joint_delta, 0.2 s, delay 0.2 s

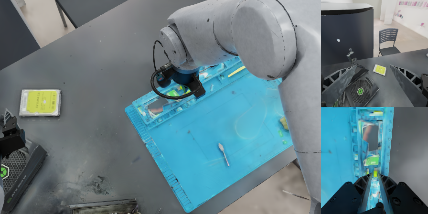R joints 20 -81 -84 -82 78 3 30, 429 -212 16, -1 0 -100, 100 5 -1, 13. L joints 75 -35 -77 -134 -103 49 61, 458 193 274, 80 -13 -58, -15 -99 2, 83. Camera 137 16 958, 27 -15 -95, -49 -87 0

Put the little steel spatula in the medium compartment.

R558503498465501504522499 L500500500500500500500499
